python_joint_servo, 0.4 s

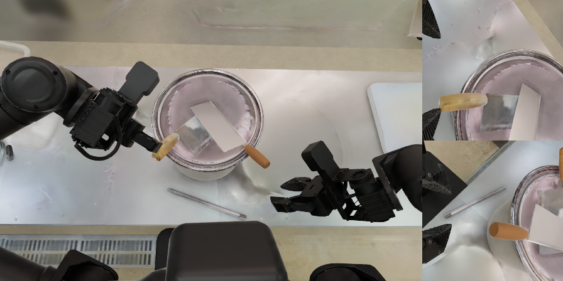R joints 50 -87 -71 -143 -146 71 -32, 228 -178 346, 14 45 -88, 67 -70 -25, 46. L joints 44 124 67 -114 173 67 69, 375 193 419, 29 -2 -96, -54 -83 -15, 95. Camera 130 21 1055, 33 -2 -94, 1 -100 3
right.servo_j([0.876, -1.527, -1.240, -2.490, -2.553, 1.233, -0.560])
right.gripper.move(0.046)
left.servo_j([0.768, 2.172, 1.173, -1.998, 3.014, 1.166, 1.212])
left.gripper.move(0.095)

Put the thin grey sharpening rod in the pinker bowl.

right.servo_j([0.932, -1.453, -1.144, -2.651, -2.295, 1.143, -0.443])
right.gripper.move(0.047)
